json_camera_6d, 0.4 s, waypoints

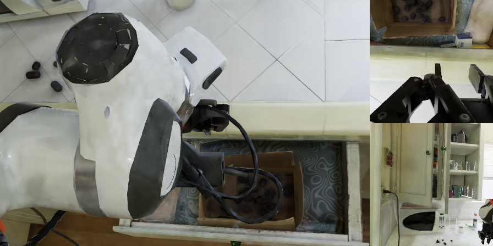R 12 7 685, 25 20 95, -97 1 25, 43. Camera 711, -26 -30 -92
{"arm": {"position": [0.012, 0.007, 0.685], "rotation": [-0.040, 0.979, -0.198, -0.968, 0.011, 0.249], "gripper": 0.043}}

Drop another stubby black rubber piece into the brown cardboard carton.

{"arm": {"position": [-0.124, -0.088, 0.755], "rotation": [-0.038, 0.991, -0.129, -0.960, 0.000, 0.279], "gripper": 0.042}}
